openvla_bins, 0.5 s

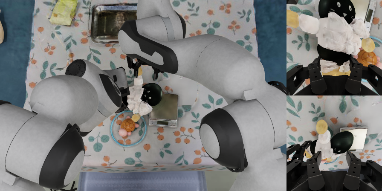R 9 -71 1208, -6 65 76, 99 14 -4, 52. L -79 11 1281, 33 25 91, 21 92 -33, 53. Camera 1278, 0 -34 -94

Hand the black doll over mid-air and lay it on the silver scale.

126 130 130 128 127 128 155 132 135 126 128 131 139 44
